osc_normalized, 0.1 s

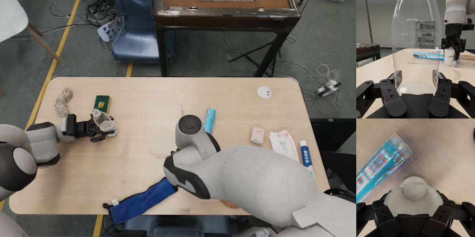R 448 -36 44, 0 0 -100, -55 84 0, 66. L 551 308 78, 21 -98 0, -98 -21 1, 54. Camera 236 -10 891, 40 1 -91, 4 -100 0

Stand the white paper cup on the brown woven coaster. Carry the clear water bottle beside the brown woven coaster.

[-0.002, -0.005, 0.080, 0.001, -0.002, 0.081, -0.55, 0.000, 0.000, 0.000, 0.000, 0.000, 0.000, -0.26]
